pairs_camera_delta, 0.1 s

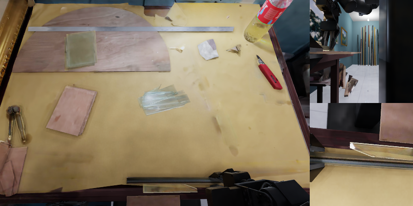R 200 263 496, -28 33 90, -7 -94 32, 19. L -88 371 480, 100 1 2, -2 34 94, 3. Camera 572, 2 -33 -94

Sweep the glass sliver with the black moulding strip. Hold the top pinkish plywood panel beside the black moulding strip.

R: position x=+0 y=+0 z=+0 rotation rx=-0.3 ry=+0.0 rz=+0.2 grip=-4 | L: position x=+0 y=+0 z=+0 rotation rx=+0.1 ry=+0.0 rz=+0.0 grip=-3
